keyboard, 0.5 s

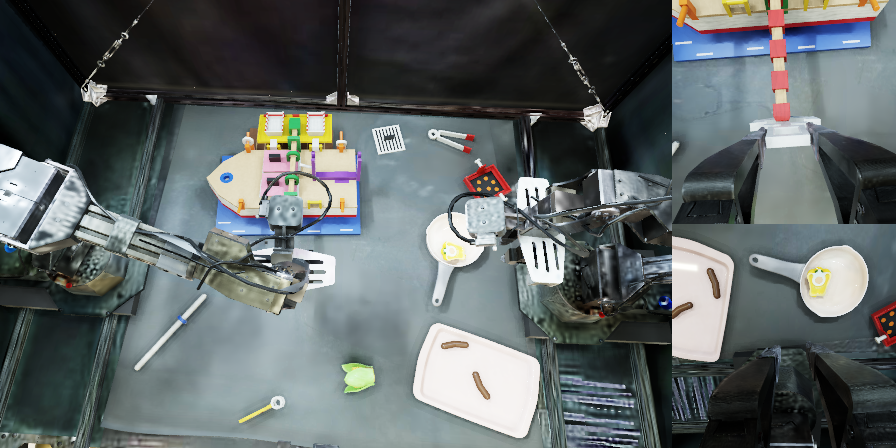R 270 665 206, -16 99 1, 5 -1 100, 20. L -81 736 206, -3 89 45, 100 4 0, 31. Camera 899, 0 94 35, 100 0 0

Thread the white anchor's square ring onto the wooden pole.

L> d2 f1 w1 e1 l1 x12
